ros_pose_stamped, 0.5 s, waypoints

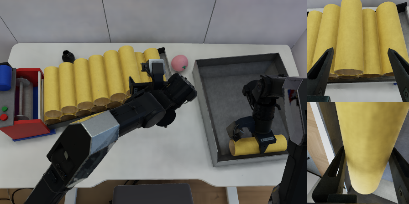R 257 -359 54, -34 -17 -93, 93 8 -35, 53. L 416 13 208, 85 27 -45, 18 -96 -22, 77. Camera -7 3 863, 47 -2 -88, -2 -100 1
right_pose: {position: {x: 0.2569, y: -0.3586, z: 0.0539}, orientation: {x: -0.654, y: -0.732, z: 0.178, w: 0.072}}
right_gripper: {position: 0.0534}
left_pose: {position: {x: 0.4160, y: 0.0133, z: 0.2081}, orientation: {x: -0.852, y: -0.024, z: -0.504, w: 0.142}}
left_gripper: {position: 0.0771}

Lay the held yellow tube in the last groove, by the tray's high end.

right_pose: {position: {x: 0.2942, y: -0.2972, z: 0.1416}, orientation: {x: -0.761, y: -0.633, z: 0.108, w: 0.097}}
right_gripper: {position: 0.0420}
left_pose: {position: {x: 0.3665, y: -0.0370, z: 0.2288}, orientation: {x: -0.824, y: -0.036, z: -0.556, w: 0.101}}
left_gripper: {position: 0.0782}
